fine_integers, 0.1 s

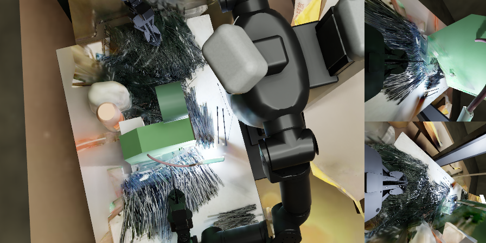R 259 -317 81, -26 59 -77, 91 41 1, 1. L 325 253 56, -4 -74 -67, -100 5 0, 4. Camera 306 282 1739, -4 -16 -99, -97 24 0
25876,-31708,8083,-13646,-21094,-5048,71,32504,25336,5643,16786,-17577,7460,416

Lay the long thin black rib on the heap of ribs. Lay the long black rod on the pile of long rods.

27051,-32526,7927,-13157,-21351,-4861,0,34072,25325,5728,17124,-17376,7698,0
